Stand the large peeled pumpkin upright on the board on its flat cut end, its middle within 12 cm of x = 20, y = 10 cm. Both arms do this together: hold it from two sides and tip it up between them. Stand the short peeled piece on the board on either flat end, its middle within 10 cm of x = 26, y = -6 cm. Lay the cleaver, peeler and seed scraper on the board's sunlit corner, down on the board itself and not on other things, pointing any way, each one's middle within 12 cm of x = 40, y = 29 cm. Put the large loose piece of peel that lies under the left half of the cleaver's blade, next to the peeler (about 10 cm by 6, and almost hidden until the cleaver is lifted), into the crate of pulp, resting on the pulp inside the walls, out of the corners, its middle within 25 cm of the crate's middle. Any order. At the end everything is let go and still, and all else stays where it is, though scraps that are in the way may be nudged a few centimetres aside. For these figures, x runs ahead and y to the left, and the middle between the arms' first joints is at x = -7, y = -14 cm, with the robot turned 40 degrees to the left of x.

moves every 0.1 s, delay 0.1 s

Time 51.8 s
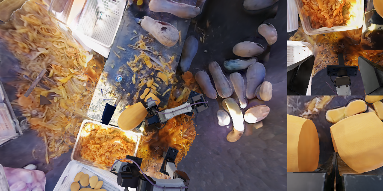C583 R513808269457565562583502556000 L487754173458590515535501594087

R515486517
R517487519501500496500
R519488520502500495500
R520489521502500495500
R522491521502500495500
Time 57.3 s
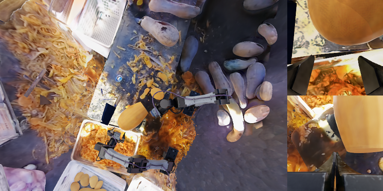C583 R518793247428549450443501582000 L458817217534546582592500462087

R501503501 L503500501
hold
hold
hold
hold
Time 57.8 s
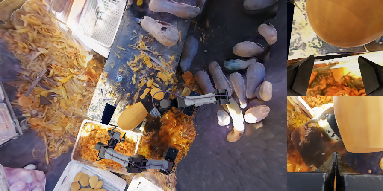C583 R518793247428549450443501582000 L459817217535544582592498462087

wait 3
R498512499
R495524497500502500500
R492534495
R487534494500503502500
R481524492500503504500
R477516491499504506500
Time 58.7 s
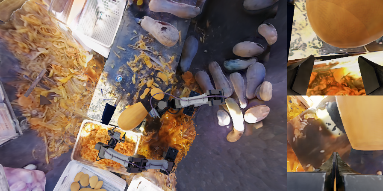C583 R518809245432554451443503582000 L459817217535544582592498462087

R476508491498504507500
R478506490498504506500
R480500497498504505500
R482495504499504505500
R482490508499504505500
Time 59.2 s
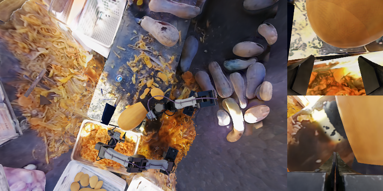C583 R513816243431553451443502582000 L459817217535544582592498462087

R482489509499503504500
R481488511500504504500
R480485510500504506500
R479482508501503507500
R480483508502504508500
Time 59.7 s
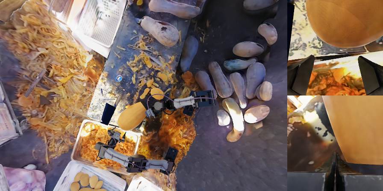C583 R510815247428552454447501585000 L459817217535544582592498462087

R480483510502503507500
R481484512502503507500
R481485515501503506500
R480484517501503506500
R480484518501503506500
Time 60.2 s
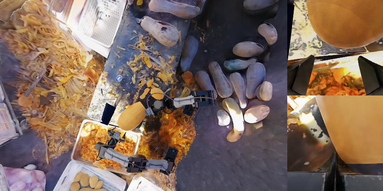C583 R508814250426550455448500585000 L459817217536545582592498461087

R480484517501502506500
R480484516502501506500
R480484515502501506500
R481484514502500505500
R481484513501500505500
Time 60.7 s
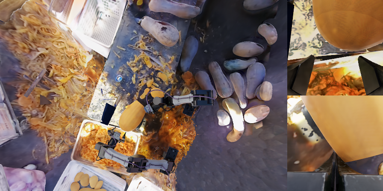C583 R506814255425549456449499586000 L459817217536545582592498461087

R481485513501500505500
R481485512501500505500
R483485509501500505500
R484486505501500504500
R494492497499498501500
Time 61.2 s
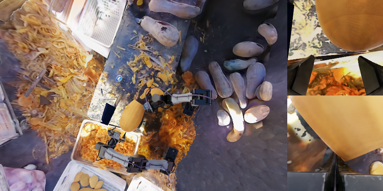C583 R504814258425549456449498586000 L459817217536545582592498461087

R503498491498496497500
R507485499498496497500
R510473508498497497500
R509458518494498497514
R506446524491498497507
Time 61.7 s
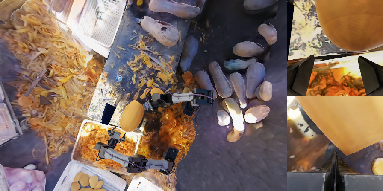C583 R507810261427550454448502585002 L459817217536545582592498461087

R501457519484497493507
R501474511479495487500
R501488503475494483508
R500495500472494481506
R500494500470495480509
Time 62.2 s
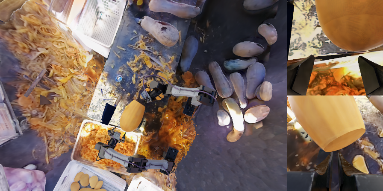C583 R502799272431546444448522583013 L459817217536545582592498461087

R498489501470496481506
R497486502469496482509
R498486501470497482506
R502489497476497485500
R503489496478497486506
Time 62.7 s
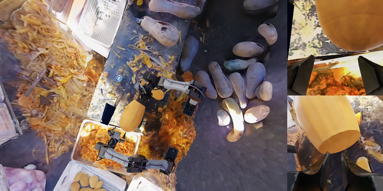C583 R498798277439538431453553571024 L459817217536545582592498461087

R503488497479497487506
R500488500480498487500
R501489500481498488500
R502489498482498488500
R501489498482498488500
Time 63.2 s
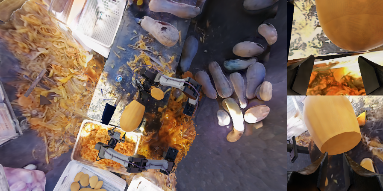C583 R496796278443532424457567560029 L459817217535545582592498461087

R500489500482498488500
R501490499485499489500
R504491497488499491500
R505492495490499492500
R504492495492499493500
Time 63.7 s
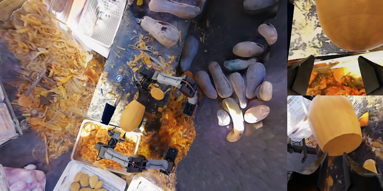C583 R495796280445527421461575554029 L459817217535545582592498461087

R504493496493499494500
R503493496493499494500
R503494497494499495500
R503497497495499496500
R503500498497500497500
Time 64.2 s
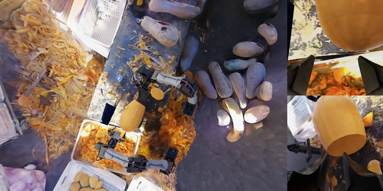C583 R495794279446525419463579549029 L459817217535545582592498461087

R502500499
hold
hold
hold
R502514501 L510502502503497499500
R504528501 L519504504505494498500
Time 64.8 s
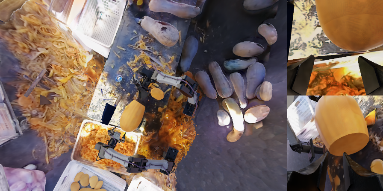C583 R496794279447525419465580548029 L460818217535545582592498461087

R507542501 L526502506507492498500
R507551501 L519489511511491502500
R503538501502500503500 L505480513511492506500
R498530499504500506500 L505481514512491505500
R495525497505500507500 L510486513513491502500
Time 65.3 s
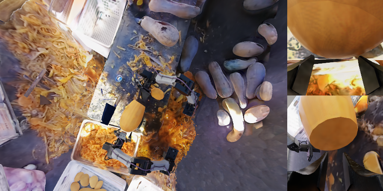C583 R499808279447526419470584546029 L471824218531540586595494469087

R493519494504500506500 L512487515511493501500
R492514492503500504500 L504483519509495503500
R491508489503500504500 L498477521509497504500
R491505488503500503500 L500472521511499503500
R494506491503500502500 L499470515511499502500
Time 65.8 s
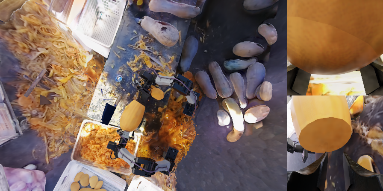C583 R497811277447524419467582546029 L475824222525536590597495475087

R495505496504500502500 L502470512511500502500
R497503492503498503500 L503456513516501502500
R498501486502496503500 L503442515521503503500
R499499481500494504500 L503434516524503504500
R500496479499493504500 L502428516525503505500
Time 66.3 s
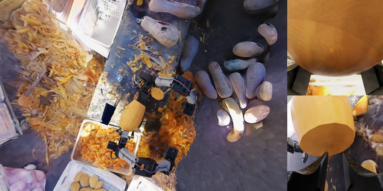C583 R496811274449523418466583545029 L475821223525531592597495476087

R501494479498492505500 L500434513523503506500
R502492476497491505500 L500439511521503506500
R501492475498492506500 L499441509520502506500
R499492474498492505500 L498441508520502505500
R498493473499492505500 L498441506519502505500
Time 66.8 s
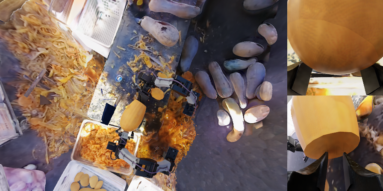C583 R496811272450522417465583543029 L473819223523529593597497476088

R498494473499492505500 L498442506518502505500
R497494473500493505500 L498442506517502504500
R497495473500493505500 L497443507517502504500
R496495473500494505500 L497444507517502504500
R496496474500494505500 L498445507517502503500
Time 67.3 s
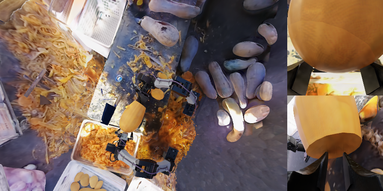C583 R496810270451521416464583542029 L472818221522531592597499477088

R496496474501494505500 L498447508517502503500
R495495474501494506500 L499449508516501502500
R495495474501494506500 L500451508516501501500
R495495474501494506500 L500452509516501501500
R494496474502494506500 L500452508516501501500
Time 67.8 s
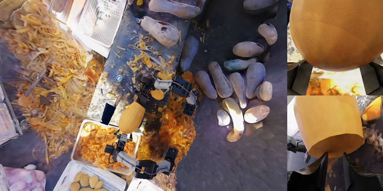C583 R495810268451521415464583542029 L470817218521533592597501477088

R494496474502494506500 L500452509516501500500
R494496474502495506500 L500453509515501500500
R493496475502495506500 L500454509515501499500
R493496475502495506500 L500456510516501499500
R493495475502495506500 L501457510516501498500
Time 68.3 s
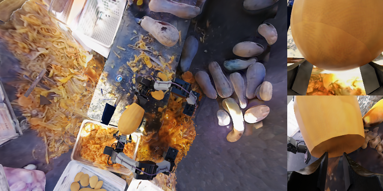C583 R494811265452522415464584542029 L468815216521536591597502477088

R493495475502495507500 L502460510516500498500
R492494475502495507500 L502461510515500497500
R492495475503495507500 L502461510515500497500
R492495475503496507500 L502461510514500497500
R492495475503496507505 L502462510514500497500
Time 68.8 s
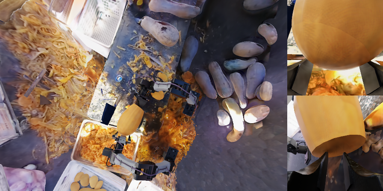C583 R493811263452522415464584541029 L467814214520538590597503477088

R491495474503496507500 L503462509514500497500
R491495474503496507500 L503463509514500497500
R491494474503496508500 L504463510514500496500
R491494475503496508500 L504463510514500496500
R491494475503496508500 L504462511514499496500
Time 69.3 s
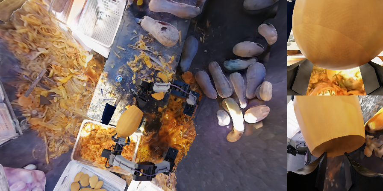C583 R492810261452522415464583542033 L465815211520540589597504477088

R491495475503496508500 L504462511514499496500
R490495475503497508500 L504462510514499495500
R490496475503497508500 L504462510514499495500
R490496475503497508500 L504462510514499495500
R490500485504500506500 L507468513512500493500
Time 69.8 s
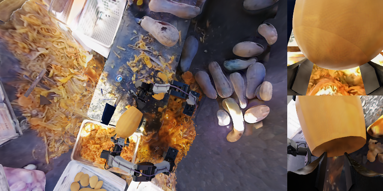C583 R491810258453521414463583541033 L464815209519542589597506477088

R490504494505503504500 L509474515511500492500
R489508502506506503500 L510484515508501491500
R488512509507508502500 L510495514504501491500
R488512511507509502500 L509502512502501491500
R490512512506508502500 L509508510500501492500
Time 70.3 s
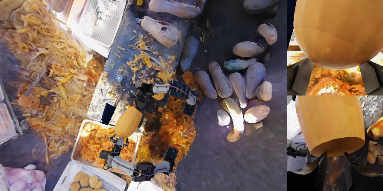C583 R490811259451523416465583543034 L463815209520543588597505476088

R494510511505506502500 L509508511500501493500
R496508512505505502500 L509507512501501493500
R497500511507504504514 L510503515502501494500
R498494509509502506514 L510498517504501494500
R499489507510501507509 L510496518505501495500
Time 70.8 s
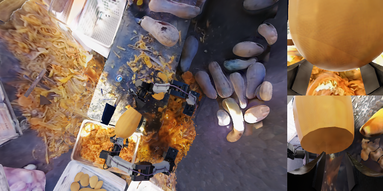C583 R490812261450524417467583545048 L463819207520548586597502476088

R497483506511500509500 L510496518506501495500
R494478507511500510500 L509496518506501495500
R492475508511501511500 L509496518506501495500
R492476508510501511500 L509496518506501496500
R493478507510501510500 L509496518506501496500
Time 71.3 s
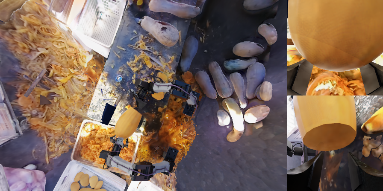C583 R491810262451527417464580547048 L463819207520548585597501477088

R493478507510501510500 L509496518506501496500
R492480507509501510500 L509496518506502496500
R492482506509502509500 L509496518506502497500
R492485506508502508500 L509496518506502497500
R492485506507502508500 L509496518506502497500
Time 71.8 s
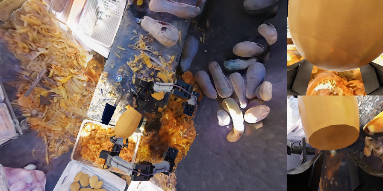C583 R492808262452528417462578549048 L463819207520548585597500477088

R492485506507502508500 L509496518506502497500
R491484506507502509500 L509496518506502497500
R492486505506502508500 L509496518506502497500
R494491504504502506500 L509496518506502497500
R496498502502501503500 L509496518506502497500
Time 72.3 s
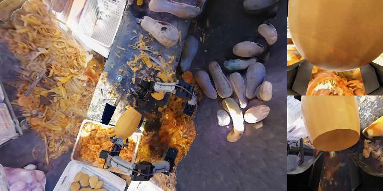C583 R490804263449529419458573553048 L463819207520548585597500477088

R498502501 L509496518506502497500
R498502501 L509496518506502497500
R499501500 L509496518506502497500
R499501500 L509496518506502497500
L509496518506502497500
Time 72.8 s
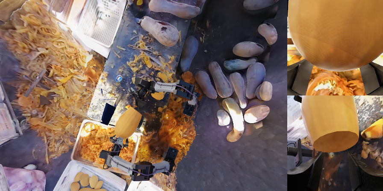C583 R489803264448529420457572554048 L463819207520548585597500477088

R500502500 L509496518506502497500
R501503499 L509496518506502497500
R501503499 L509496518506502497500
R501503499 L509496518506502497500
R502503499 L509496518506502497500
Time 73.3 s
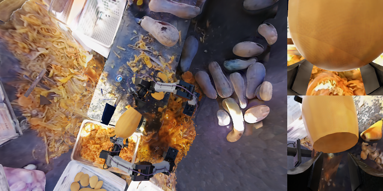C583 R489803264448529420456571555048 L463819207520548585597500477088

R500500500500500500500 L500500500500500500500
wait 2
L500499502
R505495506502499501500 L500499502
R510490512503499502500 L500499502
R510487508509497506505 L501499502
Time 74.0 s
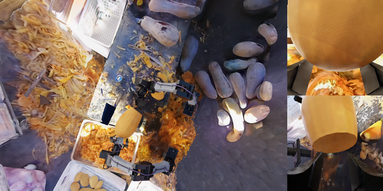C583 R490804265447530420456570556048 L463819207520549585597500477088

R509481501514495509500 L500499502
R506477494519494513506 L500498502
R504478491521493514500 L500499502
R505483490522493513506 L500499502
R505486491522493512505 L500499502
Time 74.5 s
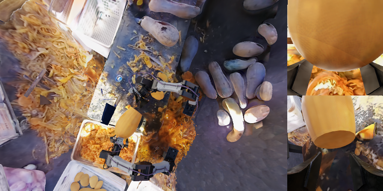C583 R491798266446536424443550565057 L463819207520549585597500477088

R505487493522494512507 L500499502
R504486493523494512500 L500499502
R504484494523494513506 L500499502
R504484494523494513500 L500499502
R504485495522495513505
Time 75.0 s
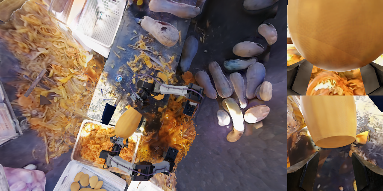C583 R492794263444546431432522570066 L463819207520549585597500477088

R504487495521495512500 L500499502
R505492497515496507500
R506498498509498502500
R506501499505499499500 L500499501
R506500498503500499500
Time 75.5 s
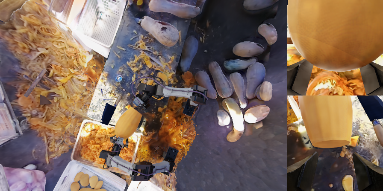C583 R491791262441550436427503569069 L463819207520549585597500477088

R506499497 L500499502
R506499497 L500499502
R506499497 L500499502
R505499497 L500499502
R504500498 L500499501
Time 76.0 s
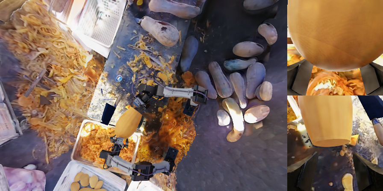C583 R492790262441551437427501569069 L463819207520549585597500477088

R503502499 L500499502
R502503500 L500499502
R501503500 L500499502
R501502500
L500499501
